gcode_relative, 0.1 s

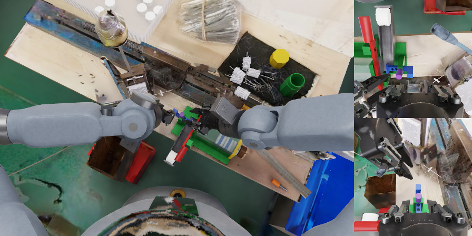R 375 -26 129, 27 55 -79, 89 -45 -1, 35. L 389 43 148, 38 -20 -90, 46 89 0, 33. Camera 116 -6 1044, 27 2 -96, 7 -100 0

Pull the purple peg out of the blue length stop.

T1 G91 G1 X1.0 Y4.8 Z-6.3 A0.0 B0.0 C0.0 S34.2
T2 G91 G1 X0.0 Y0.0 Z0.0 A0.0 B0.0 C0.0 S31.7
